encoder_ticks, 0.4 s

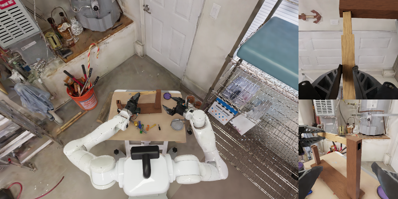R joints -91 -41 96 -118 43 36 32, 472 -161 268, 67 68 -30, 71 -70 -1, 85. L joints 48 -39 -26 -115 30 27 0, 535 48 261, 88 -47 -3, -4 0 -100, 20. Camera -99 3 1283, 50 -3 -86, -3 -100 2
1014,1576,3145,703,2537,2458,2416,85,2597,1610,1752,742,2390,2360,2044,20

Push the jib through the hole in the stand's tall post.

1014,1576,3145,703,2537,2458,2416,85,2599,1603,1758,756,2407,2355,2070,0
